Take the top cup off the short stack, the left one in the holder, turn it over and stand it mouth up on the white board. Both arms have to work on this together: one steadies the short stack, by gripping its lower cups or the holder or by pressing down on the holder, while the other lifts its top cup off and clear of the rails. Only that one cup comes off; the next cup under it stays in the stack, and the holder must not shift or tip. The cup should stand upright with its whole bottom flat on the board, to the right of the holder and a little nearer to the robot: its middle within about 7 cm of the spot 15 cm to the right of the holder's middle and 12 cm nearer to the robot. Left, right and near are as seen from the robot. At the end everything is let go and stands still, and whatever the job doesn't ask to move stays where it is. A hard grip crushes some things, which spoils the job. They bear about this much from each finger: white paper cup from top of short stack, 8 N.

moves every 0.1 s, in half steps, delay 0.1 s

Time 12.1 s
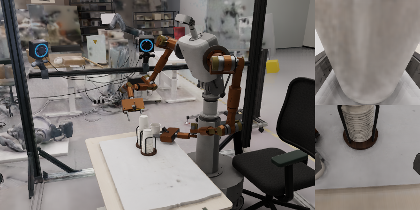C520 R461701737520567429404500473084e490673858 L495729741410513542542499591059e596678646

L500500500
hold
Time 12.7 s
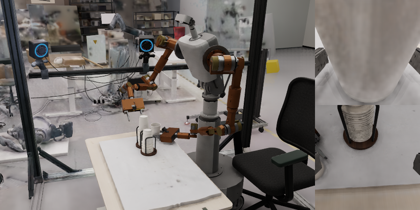C520 R461701737520567429404500473084e490673858 L495729741410513542543499590080e596678646

L513498494
L526492488e511500474
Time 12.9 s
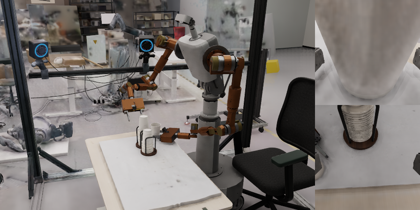C520 R461701737520567429404500473084e490673858 L495730740410514542543499590083e597678645

L536486483e522500468
L549476475
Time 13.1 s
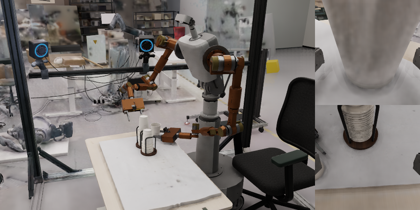C520 R461701737520567429404500473084e490673858 L498728739410514542542499591083e599678642

L559468472
L554460475
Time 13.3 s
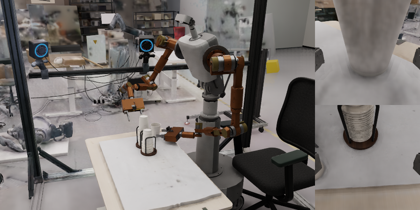C520 R461701737520567429404500473084e490673858 L504725736410513542542499591083e604677639

L547454476
L531466484
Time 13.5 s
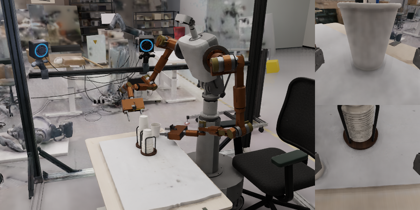C520 R461701737520567429404500473084e490673858 L509720734410513542543499590083e610676635

L516480491
L505488498
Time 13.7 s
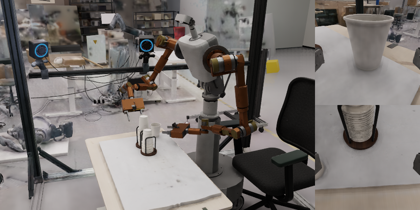C520 R461701737520567429404500473084e490673858 L512717733410514542543499590083e614675633

hold
hold
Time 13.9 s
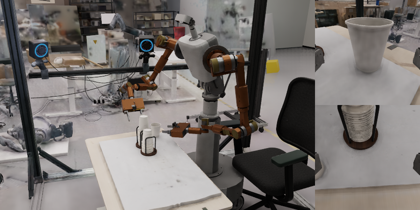C520 R461701737520567429404500473084e490673858 L513716732410513542543499590083e615675632

hold
hold
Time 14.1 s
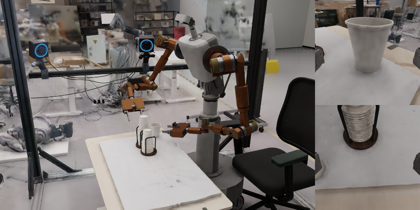C520 R461701737520567429404500473084e490673858 L513716732410513542543499590083e615675632

hold
hold
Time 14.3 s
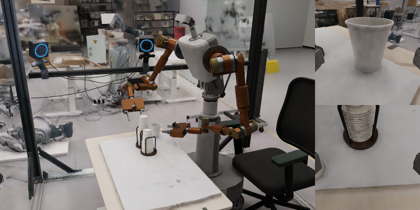C520 R461701737520567429404500473084e490673858 L513716732410513542543499590083e615675632

hold
hold
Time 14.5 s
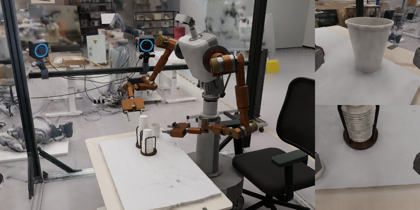C520 R461701737520567429404500473084e490673858 L513716732410513542543499590083e615675632

hold
hold
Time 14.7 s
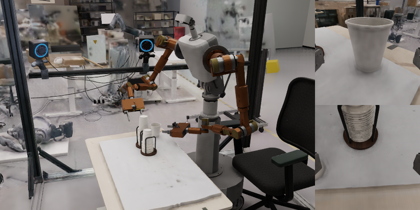C520 R461701737520567429404500473084e490673858 L513716732410513542543499590083e615675632

hold
hold
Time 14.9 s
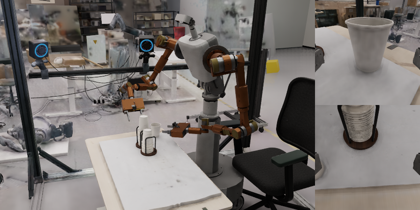C520 R461701737520567429404500473084e490673858 L513716732410513542543499590083e615675632

hold
hold
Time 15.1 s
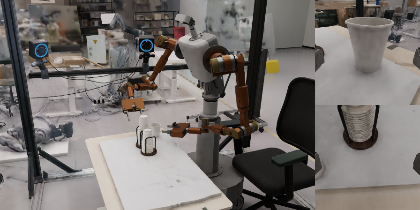C520 R461701737520567429404500473084e490673858 L513716732410513542543499590083e615675632

done
